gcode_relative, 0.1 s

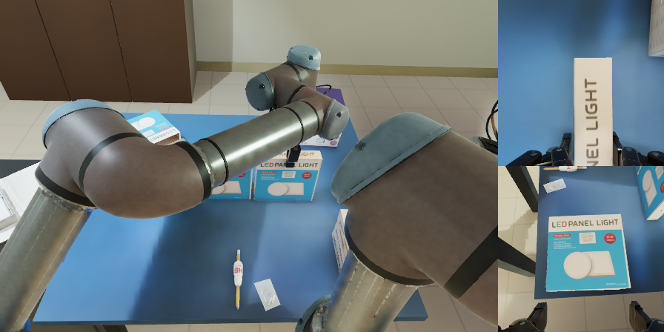R 377 -524 250, 1 31 -95, 100 -6 -1, 87. L 623 -194 161, -2 0 -100, -100 0 2, 44. Camera -116 -31 837, 72 -5 -69, -3 -100 4

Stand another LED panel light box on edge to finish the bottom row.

T1 G91 G1 X0.0 Y0.0 Z0.0 A0.0 B0.0 C0.0 S87.2
T2 G91 G1 X0.0 Y-0.1 Z4.3 A0.0 B0.0 C0.0 S84.0
